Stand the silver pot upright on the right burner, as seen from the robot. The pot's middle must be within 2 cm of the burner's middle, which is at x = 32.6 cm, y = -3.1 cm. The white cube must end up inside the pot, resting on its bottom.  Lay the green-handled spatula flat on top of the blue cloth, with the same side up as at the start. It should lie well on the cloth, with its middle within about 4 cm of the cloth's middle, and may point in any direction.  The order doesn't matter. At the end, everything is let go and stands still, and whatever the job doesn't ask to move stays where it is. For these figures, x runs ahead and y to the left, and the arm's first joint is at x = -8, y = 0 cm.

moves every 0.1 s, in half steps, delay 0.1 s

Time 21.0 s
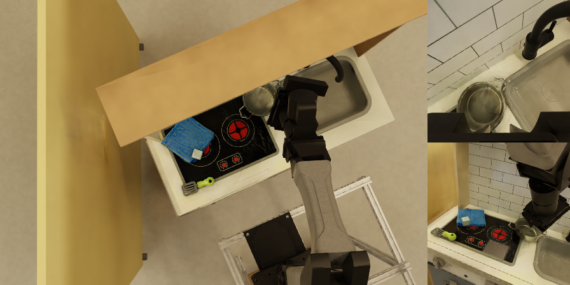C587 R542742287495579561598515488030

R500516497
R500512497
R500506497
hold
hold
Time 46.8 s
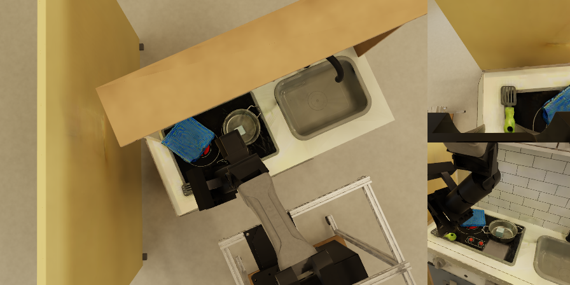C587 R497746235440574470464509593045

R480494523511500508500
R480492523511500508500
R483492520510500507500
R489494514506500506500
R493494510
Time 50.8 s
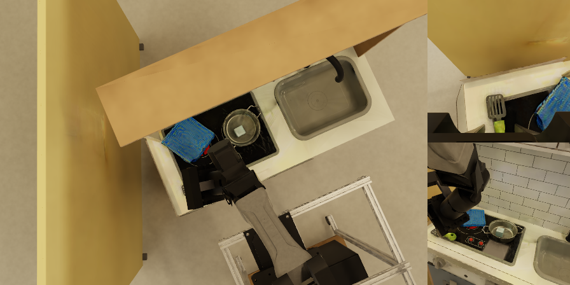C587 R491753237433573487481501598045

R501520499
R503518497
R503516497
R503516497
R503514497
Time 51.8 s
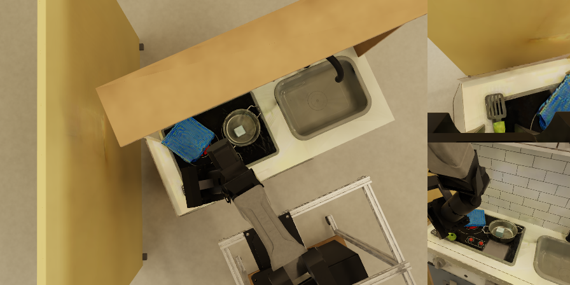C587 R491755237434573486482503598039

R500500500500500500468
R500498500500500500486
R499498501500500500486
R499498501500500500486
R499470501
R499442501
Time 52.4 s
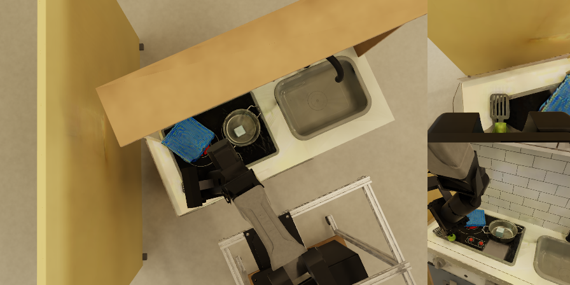C587 R491756237434573486482503598015

R500444503
R497450506
R500470500
R503482497
R501484499
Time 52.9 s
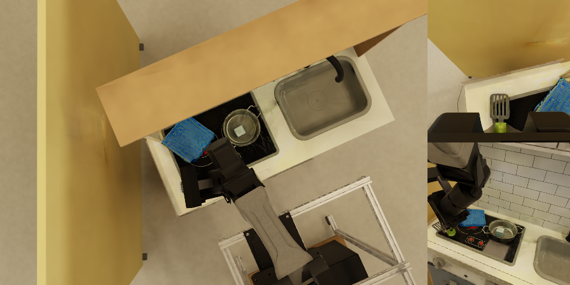C587 R491750237434574485482503598015

R499484501
R499482504
R497484506
R497490506
hold
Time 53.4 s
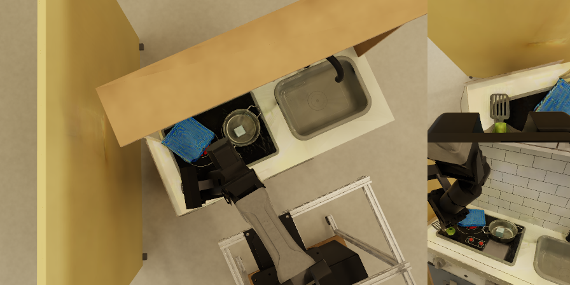C587 R491748237434574486482503598015

hold
hold
R501502530500512500490
R501502561500524500490
R500502565500526500490
R496508581500532500490
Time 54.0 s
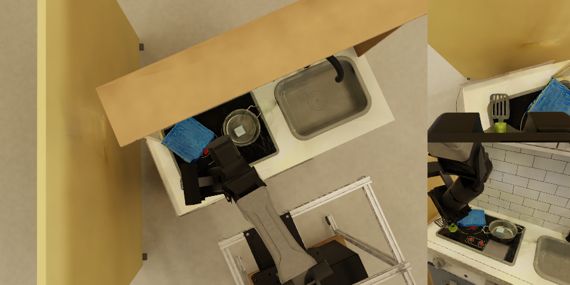C587 R490747241433573489487502599015

R493512583499534499490
R490512581499534499490
R484510583500536500490
R480510576500534500490
R479512569500532500490
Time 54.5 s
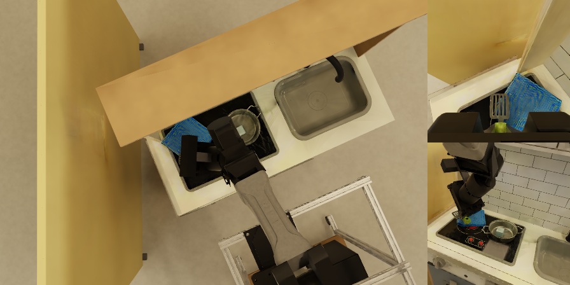C587 R489747254432574501504502600015

R480514559499528499490
R486514542499522499490
R490522533499516499490
R493530524499510499490
R492534520499506499490
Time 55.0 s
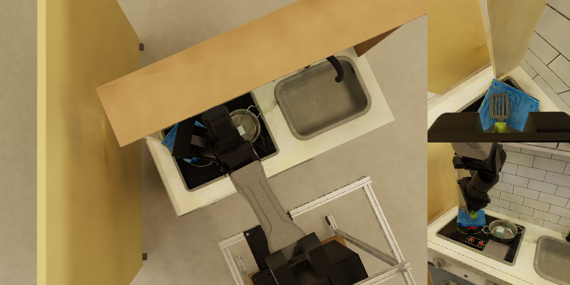C587 R486747264434574512520501598015

R490534518
R490530518500504500490
R489526520
R489526520
R490522516501504501490
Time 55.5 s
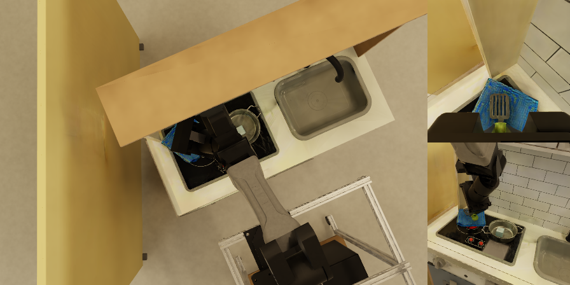C587 R486751266435574513522502598015

R492520511
R494516508
R496518504
R497518503
R497520503
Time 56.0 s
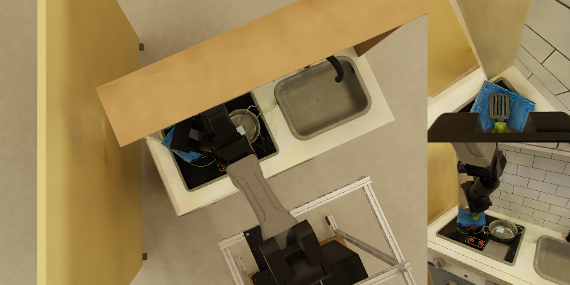C587 R485751268434574515523501597015

R499518499
R500514497
R500508497
R499504496
R500506494
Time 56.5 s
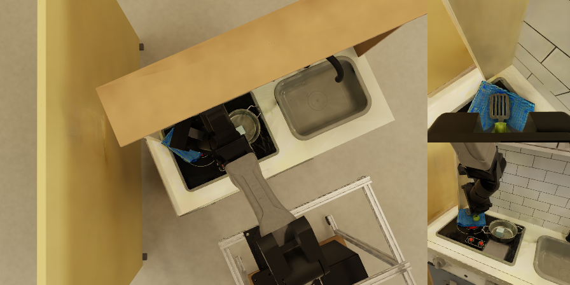C587 R485753269434574515524501597015

R501506493
R503506494
R504504496
hold
hold
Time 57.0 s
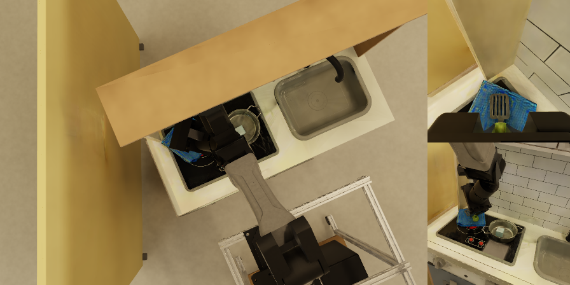C587 R485753268434574515524501597015

hold
R501500499500500500534
R501500499500500500534
R500500500500500500531
R501498501500500500510
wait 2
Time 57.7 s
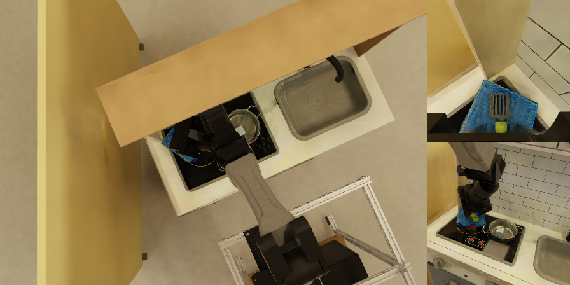C587 R485754268434574515524502597049

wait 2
R521466487
R544436473
R549430459
R544434456
R528458458
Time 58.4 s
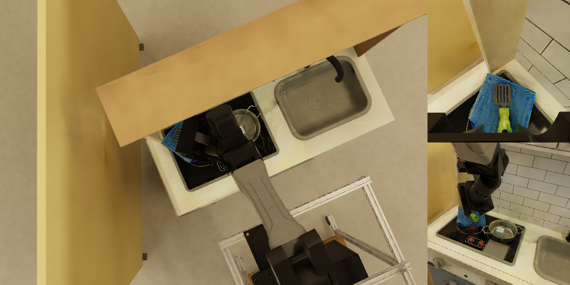C587 R489749265436575515525502597049

R520482458499494501500
R516490462496494501500
R511484469
R510478476
R510474479504496504500
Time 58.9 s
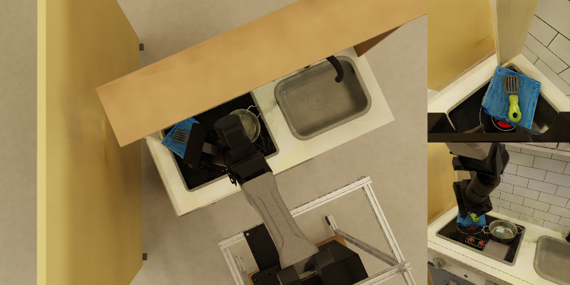C587 R494745259436575514525503597049

R510476479
R510478479
R507482484
R503484489
R501486493
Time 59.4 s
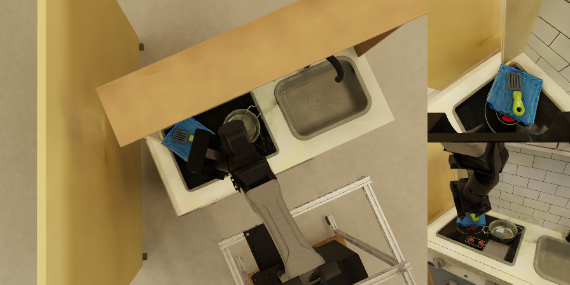C587 R495743256436575514524502597049

R501486493
R501486493
R501486493
R500488494
R500492497
hold
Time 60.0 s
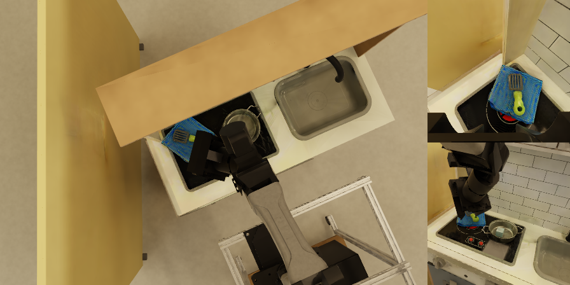C587 R496742255434574515523501597049

hold
hold
hold
hold
hold
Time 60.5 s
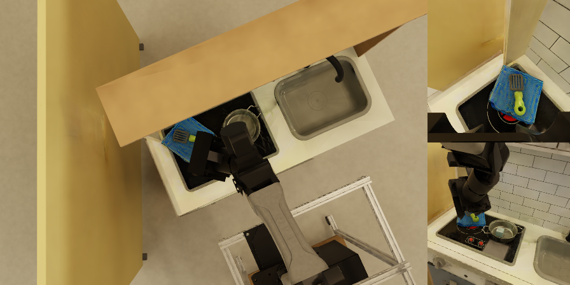C587 R496742255434574514523502597049

hold
hold
hold
hold
hold
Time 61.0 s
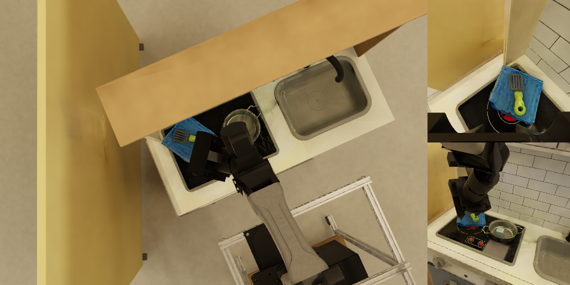C587 R496742255434574514523502597049

hold
hold
hold
hold
hold
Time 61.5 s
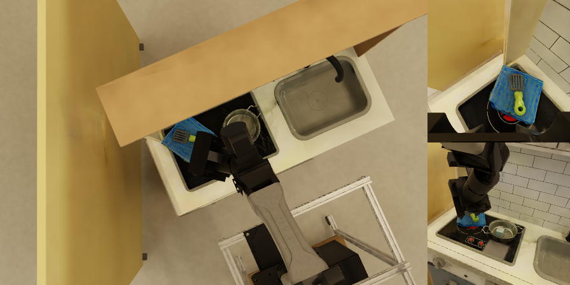C587 R496742255434574514523502597049

done
